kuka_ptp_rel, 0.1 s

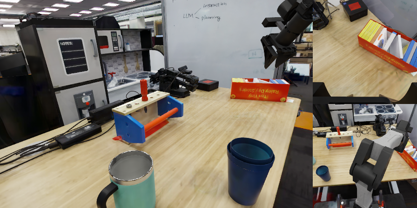R joints -39 96 76 -29 0 0, 328 -269 212, 51 -41 -76, -63 -77 0, 48. Camera 238 587 342, 61 -71 -36, -77 -64 -5

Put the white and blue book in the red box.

END
